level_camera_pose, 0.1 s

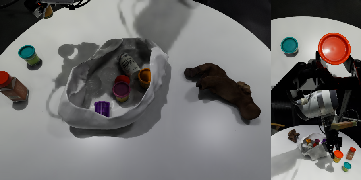R -249 399 464, -44 86 27, 49 -3 87, 42. Camera 563, 0 89 46, 100 0 0
R438600366456586527549497587042

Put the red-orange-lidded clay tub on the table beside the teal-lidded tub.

R433609371459587528555500583003
